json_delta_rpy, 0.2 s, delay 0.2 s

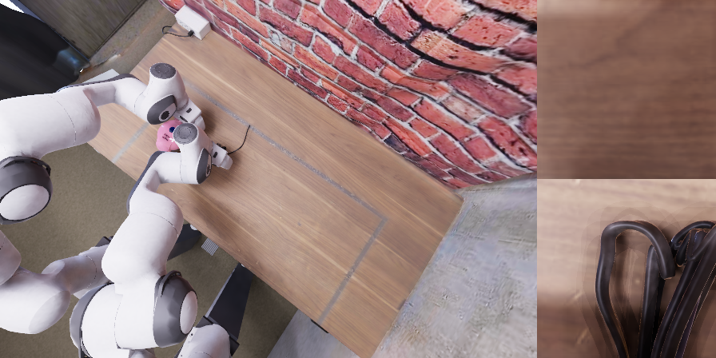R 562 182 16, 0 -1 -100, 16 -99 1, 22. L 613 352 33, -21 1 -98, 0 -100 -1, 63. Camera 524 -136 899, 11 8 -99, 58 -81 0

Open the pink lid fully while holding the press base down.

{"right": {"position": {"x": 1.3, "y": 0.7, "z": -1.0}, "grip": 0.57}, "left": {"position": {"x": 0.0, "y": -0.1, "z": -0.1}, "grip": 1.00}}
